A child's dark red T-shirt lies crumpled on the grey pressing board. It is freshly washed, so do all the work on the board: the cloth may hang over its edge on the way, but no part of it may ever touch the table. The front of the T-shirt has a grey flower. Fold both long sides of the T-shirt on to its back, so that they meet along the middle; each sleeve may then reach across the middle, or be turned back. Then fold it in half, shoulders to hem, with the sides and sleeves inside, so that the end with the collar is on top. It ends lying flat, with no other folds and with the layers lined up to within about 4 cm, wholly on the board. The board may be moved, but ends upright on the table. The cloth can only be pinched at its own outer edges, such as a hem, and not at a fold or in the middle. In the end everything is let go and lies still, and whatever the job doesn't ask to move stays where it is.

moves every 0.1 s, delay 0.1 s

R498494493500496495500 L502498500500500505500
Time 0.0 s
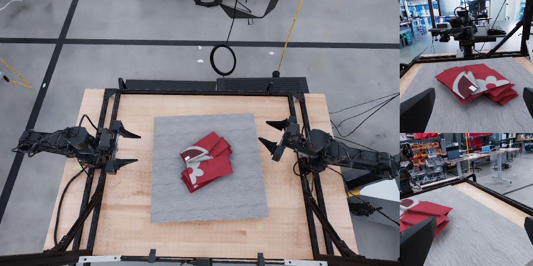C566 R560713349411511545546513588080 L446700325599510497497505400080

R496488487500492490500 L504495501499500510500
R492476474499484482500 L507490502498499518500
R489469466499478475500 L510487502498499524500
R488464461499475472500 L511486502498499527500
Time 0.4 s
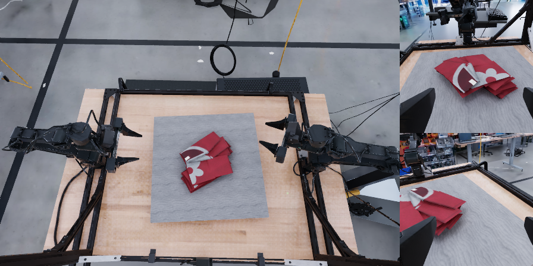C566 R558707342409527531534507594080 L448697325596527498497504400080

R489465461499476472500 L511486503498499528500
R491474470499481477500 L508489501499499522500
R494482479500487484500 L505493501499499515500
R497491490500494493500 L503498500499500507500
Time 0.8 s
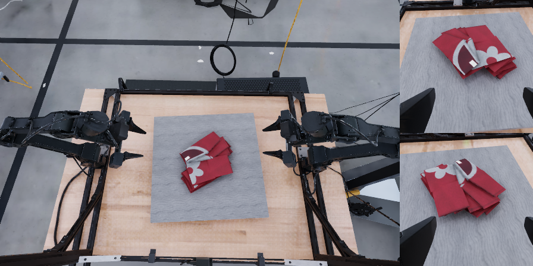C566 R554694327420560503505501600080 L452693326579561499498501400080

R499497496500498498500 L501499501
hold
hold
hold
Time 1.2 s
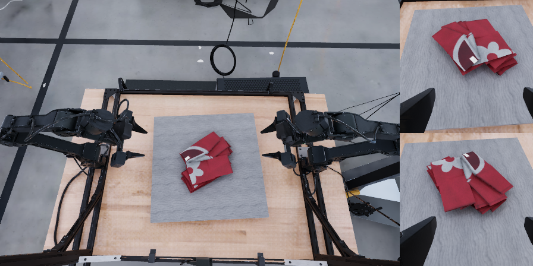C566 R553694327422563502503500600080 L452693326578562498498500400080

hold
R497502502500497499460 L508501501506507503460
R494504504501494497460 L515503503512514506460
R489508505501490496460 L524503505518522507460
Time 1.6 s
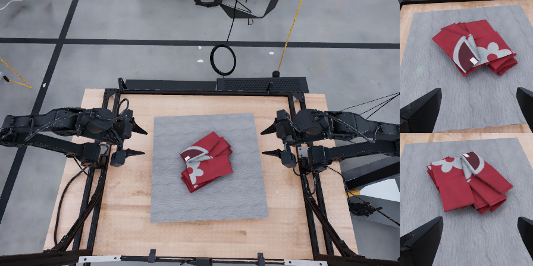C566 R553694327422563500500500600048 L455692327577564496489507401048

R486509505501487496479 L530507506521526509473
R485511506500486497491 L533509507522530509485
R485511506500486498500 L532509506520532508494
R485513506499486499500 L533512507517533507500
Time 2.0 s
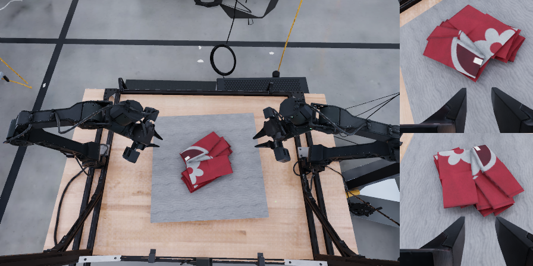C566 R547699330427568488484501599027 L467696329565575490455528415022

R484514507498486499500 L534512507516534506500
R484516506498486500500 L535513507515535505500
R483516507498487502500 L535514507514535504500
R483518507497487504500 L535516507511537502500
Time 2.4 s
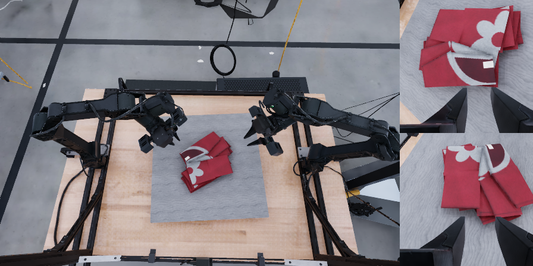C566 R540706333432567471464504593027 L482703332548585478416537460021

R484520507496487504500 L536517507509537501500
R483522507496488505500 L537519508506537499500
R483523508496489507500 L538520507505538497500
R482525508495489509500 L538522507502538494500
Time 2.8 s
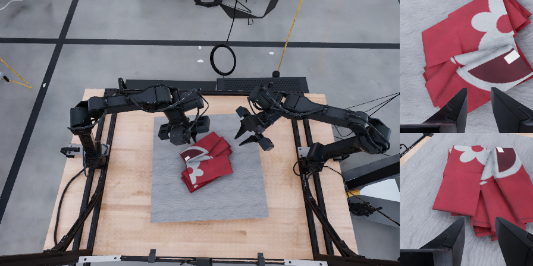C566 R533715336433560456449506586027 L497711335533588464408538510021

R482526508495490510500 L538523508501537492500
R486522506496492509500 L530519506500529491500
R490516504497494507500 L523514504500522491500
R495508502498497504500 L512506502500511494500
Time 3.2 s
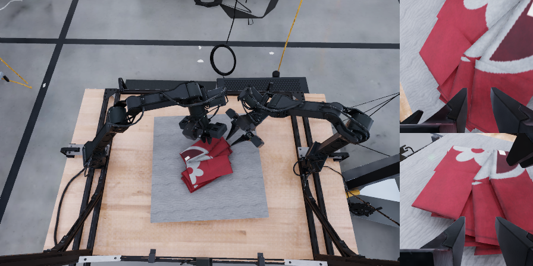C566 R528723338432549445439504579027 L509719337524584452425548546021

R499503500 L504501501500503498500
hold
hold
hold
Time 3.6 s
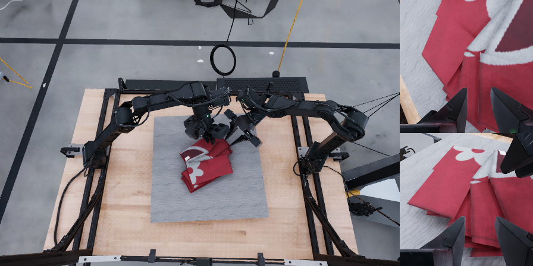C566 R527724338432548444438504579027 L510720337524584451428549549021

hold
R497507497 L501507498
R494513495 L502513496500500502500
R493516493 L501518495500500503500
R493516494 L502517495500500503500
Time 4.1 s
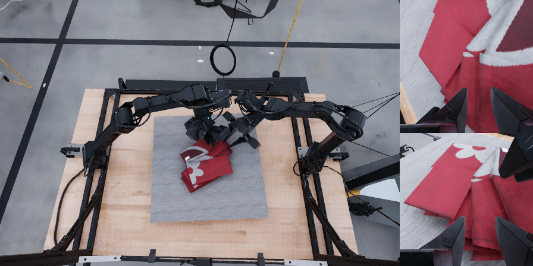C566 R525728337432547444438504578027 L510724336522584451427548549021

R496509496500500500473 L501511497500500502479
R499503499501500500473 L501504500500500501479
R500500500500500499486 L500500500500500500489
R500500501500500500489 L500499500500500500489
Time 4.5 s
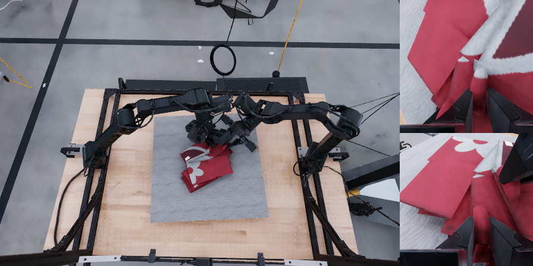C566 R524730336432548444438504579012 L511727335521585451426546549012

R500500500500500500489 L499500500500500500489
R500500500500500500489
hold
hold
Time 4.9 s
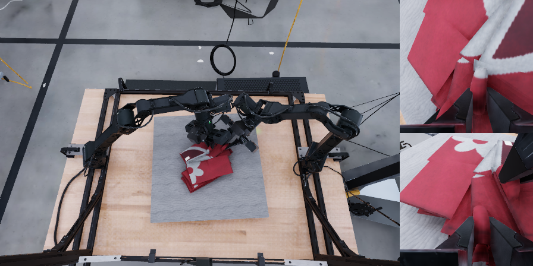C566 R524730336432548444438504579012 L510727335521585451426547549012

hold
R498493505497501499490 L497493503495500495490
R496486509493502499490 L494486506491500490490
R495472511486505495490 L493472510484501482490
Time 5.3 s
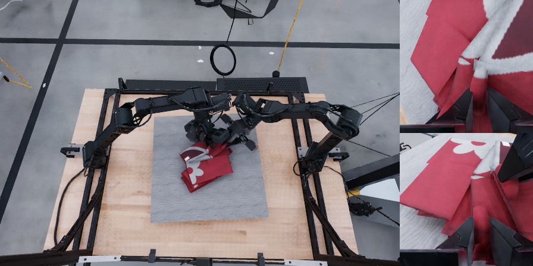C566 R524729337432547444439506579012 L510725336524582448428551547012

R495461510481506493490 L492460512479501476490
R497448503477509493490 L494448511480497478490
R499439495476512495490 L497442510484493484490
R500434491480513495490 L497437508489488489490
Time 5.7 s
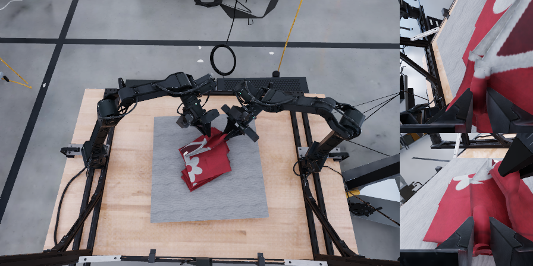C566 R522708339428535441452536580012 L507705341548554431447581526012

R501433491485511495490 L496436510492484492490
R504434492495509499490 L493436511495481495490
R506436492502508501490 L490435511496479498490
R508439494504507502490 L488439511498477499490
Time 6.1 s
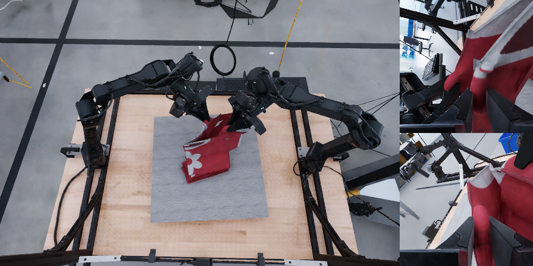C566 R522685336421531447463546581012 L506683345566544440450586508012

R509443495502505501490 L487443511500477500490
R509450497500505501490 L486450511501477500490
R509455498500505501490 L485454510501477500490
R510461501501505502490 L483461510499472500490
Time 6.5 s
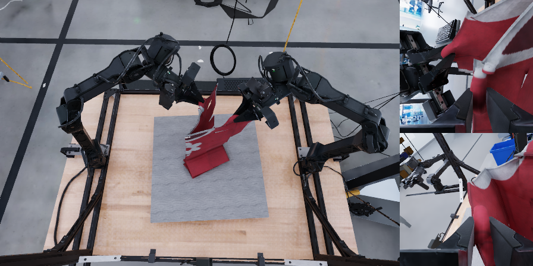C566 R526663335417531454469543585012 L500660350582544464451587492012

R511464504501505503490 L481465510497467499490
R512466510502506504490 L477468510496464498490
R514465514502506505490 L473469512496464497490
R515469517503507505490 L472471512496466496490
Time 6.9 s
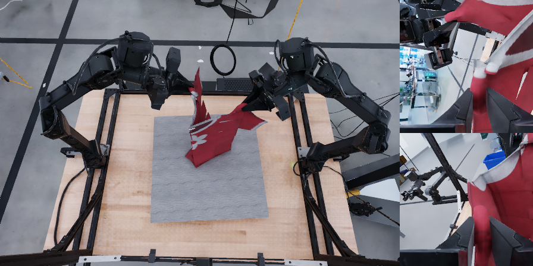C566 R531647338411527462475540588012 L491645354591541508464587466012

R514472519505507506490 L473472513496467495490
R512478521507507506490 L477476512498466492490
R511481522508507505490 L481481511501466491490
R510486526509507504490 L487486509505466491490
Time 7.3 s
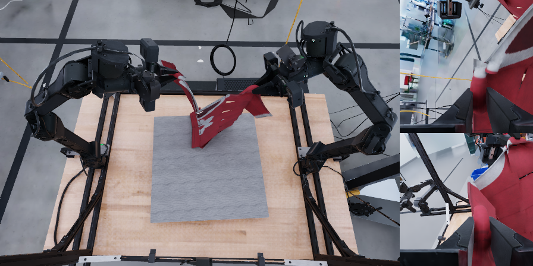C566 R535638346407523472480532593012 L483636357583535543487588454012

R509488529510506504490 L490489508507466491490
R508490535512507504490 L491490508507465491490
R508491540513508504490 L491491510507466492490
R506491541514508504490 L493491511506468494490
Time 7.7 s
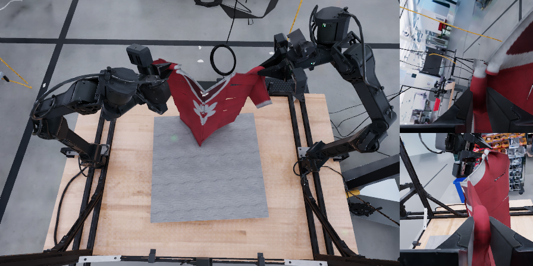C566 R539633358403521485488516598012 L479631360558520579518592464011

R505491540514508503490 L495492513506470495490
R501492541515507502490 L496491525505480497490
R499492543515506501490 L497491536505490500490
R499493537512504501490 L498493538503496501490
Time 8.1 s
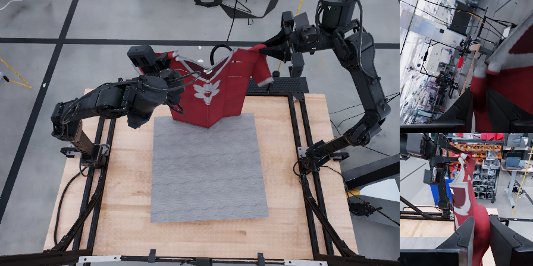C566 R540630375402519499498496600012 L478628368528510595533592481012

R499494531509503501490 L498494533502498501490
R498496523506502500490 L499496526
R498496518505502500490 L499497521
R499498512503501500490 L500498513
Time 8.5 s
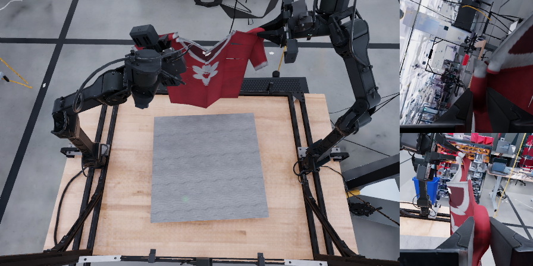C566 R540628388402519505502483599012 L477626382525508596532593484012

R500499508 L500498508
R500500503 L501499503
hold
hold
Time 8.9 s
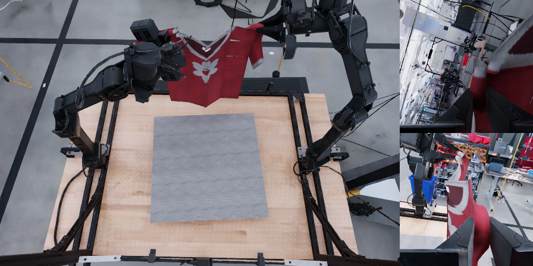C566 R540628390402519506503483598012 L477626384525508596532593484012

hold
hold
hold
hold
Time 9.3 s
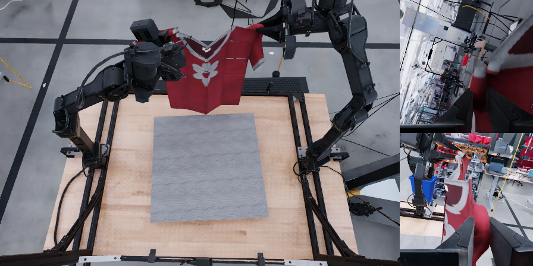C566 R540628390402519506503483598012 L477625384525508596532593484012

hold
hold
hold
hold
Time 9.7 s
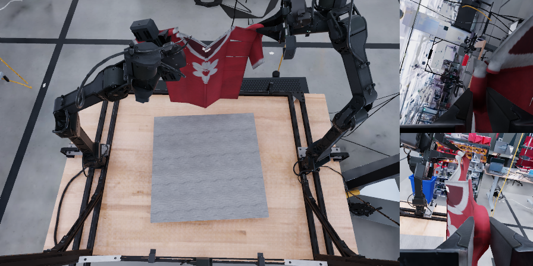C566 R540628390402519506503483598012 L477625384525508596532593484012

hold
hold
hold
hold
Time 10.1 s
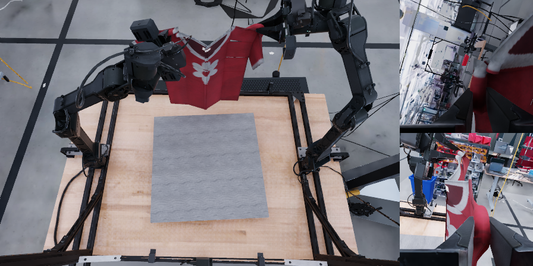C566 R540628390402519506503483598012 L477625384525508596532593484012

hold
hold
hold
hold
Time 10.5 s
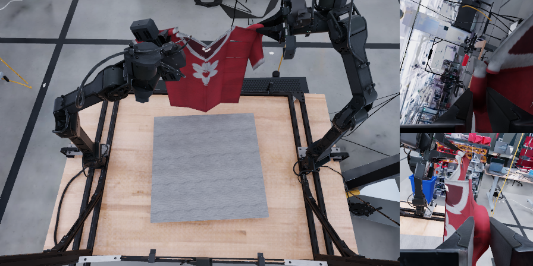C566 R540628390402518506503483598012 L477625384525508596532593484012

hold
hold
hold
hold
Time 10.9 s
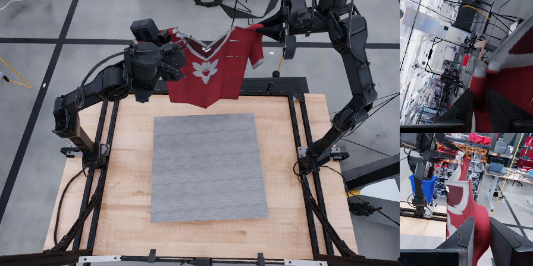C566 R540628390402518506503483598012 L477625384525508596532593484012

hold
hold
hold
hold
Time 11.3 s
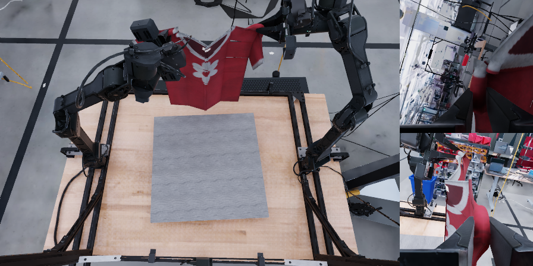C566 R540628390402518506503483598012 L477625384525508596532593484012

hold
hold
hold
hold
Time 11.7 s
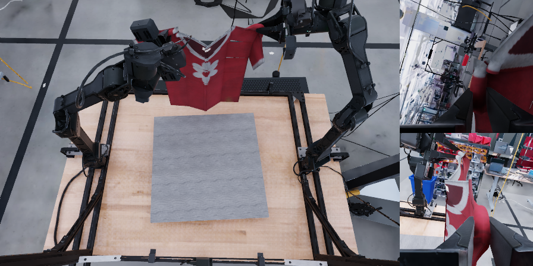C566 R540628390402518506503483598012 L477625384525508596532593484012

hold
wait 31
R501507501497499500490 L499508501499498500490
R503516502494498500490 L499516501499496501490
R507528501484494499490 L500527498496496501490
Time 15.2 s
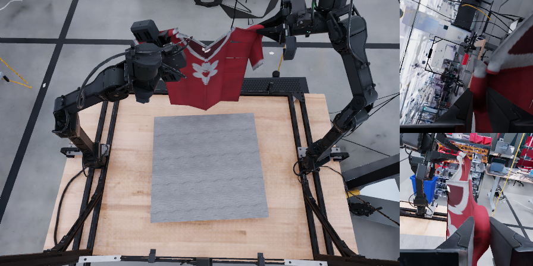C566 R540631390402519504501486599012 L477628384523509597532593484012

R509534499475491498490 L500534496494497501490
R507526476476491498490 L500525474494502500490
R503515456482492498490 L502514453496506499490
R502509442489494499490 L502508440497510499490
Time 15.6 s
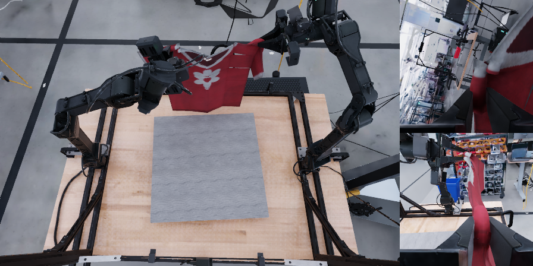C566 R543640381403519487490516598012 L478638374525516595530592476012

R502510440492495499490 L502510440496512498490
R502519439495496499490 L502517439489517497490
R503524439499498499490 L502522439483521495490
R503531441499498498490 L502528441479519496490
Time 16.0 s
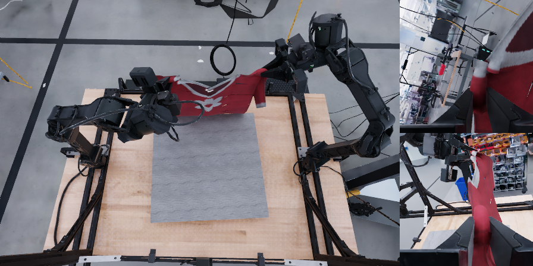C566 R544646356404519480484522596012 L478644350546527584528586457012

R502534443498497497490 L502532442479516498490
R502539445496496495490 L502537444481511499490
R502541447495496494490 L503540446484508500490
R501544451493496494490 L504544448486507503490
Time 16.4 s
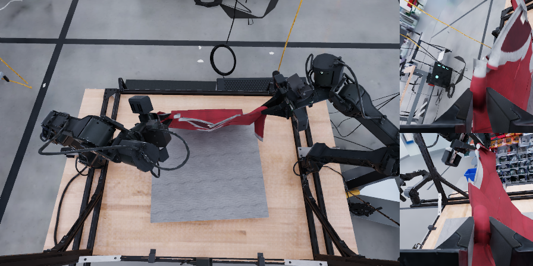C566 R545661333406524474481526595012 L478658327560545566520571433012

R501546452493495494490 L504546449487506503490
R501547454494495494490 L503547452489504503490
R501547455496496494490 L502546454491503504490
R501547459498497495490 L503546457494503505490
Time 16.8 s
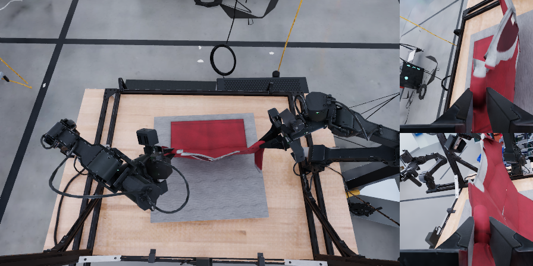C566 R545677316410529466477534591012 L479673310562556555513561422012

R501547460500497496490 L503547458497502506490
R501548462501497496490 L503548459499502506490
R501549463501497496490 L502548460499501506490
R501547467501498496490 L502548464501501505490
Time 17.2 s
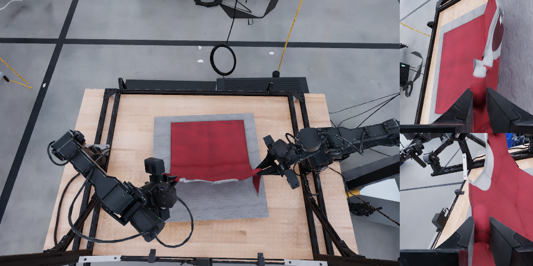C566 R546698297414534462474535590012 L481695291558564550505559419012

R500546468501498496490 L502547466502501505490
R500543472501498496490 L502544470503502504490
R500539475501498497490 L502541473503502504490
R500538479502498496490 L502541476504502504490
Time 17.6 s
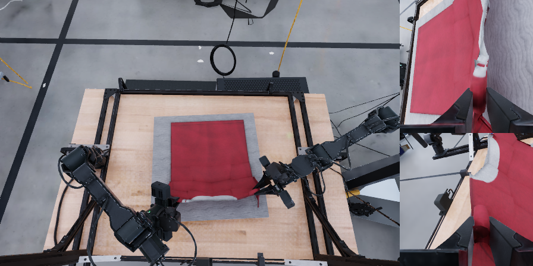C566 R546715285417539459472535589012 L482713279555565551499562422012

R501538479503498496490 L501541477504501504490
R501530485504499497490 L501532483504501503490
R500522490504500498490 L501522489504501502490
R501515495503499497490 L500511495
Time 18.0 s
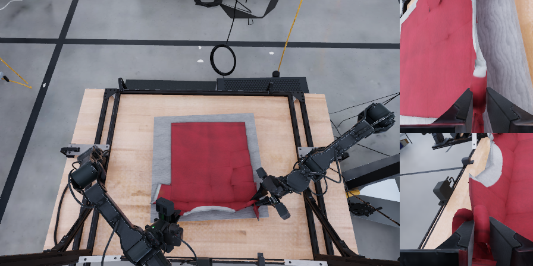C566 R545722279417539460472533590012 L482726272553565554495566425012

R502510499502500497490 L500503498
R504509500502499497490
R504509499502499498490
R504509500
